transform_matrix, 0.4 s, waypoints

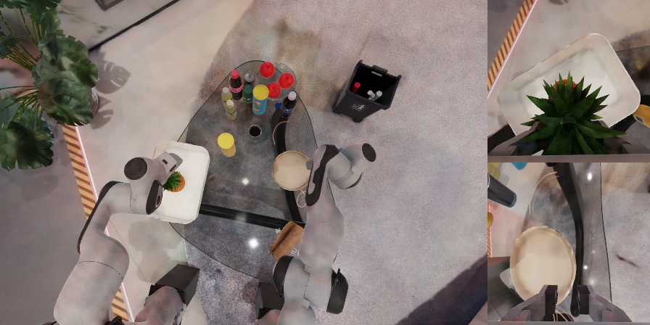R 732 -314 96, -8 34 -94, 35 -87 -35, 22. L 541 311 210, 0 -1 -100, 86 -51 0, 43. Camera 499 -32 1234, 16 5 -99, 19 -98 -2
right matrix: 0.935 0.345 -0.076 0.732 0.350 -0.872 0.341 -0.314 0.051 -0.346 -0.937 0.096; gripper: 0.022
left matrix: 0.505 0.863 0.002 0.541 0.863 -0.505 -0.006 0.311 -0.004 0.005 -1.000 0.210; gripper: 0.043

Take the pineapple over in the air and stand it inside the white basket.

right matrix: 0.940 0.323 -0.114 0.738 0.342 -0.880 0.328 -0.322 0.006 -0.347 -0.938 0.092
left matrix: 0.505 0.863 0.001 0.541 0.863 -0.505 -0.004 0.311 -0.003 0.003 -1.000 0.197; gripper: 0.000
